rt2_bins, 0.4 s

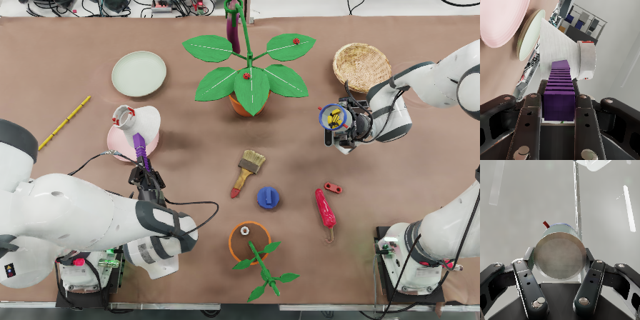R 277 -231 376, -27 56 78, -94 0 -33, 65. L 233 329 182, 94 32 -8, -8 45 89, 23. Camera -84 17 1053, 35 1 -94, 0 -100 -1

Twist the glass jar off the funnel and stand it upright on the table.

0 128 128 128 128 128 128 182 133 133 121 144 136 133 254
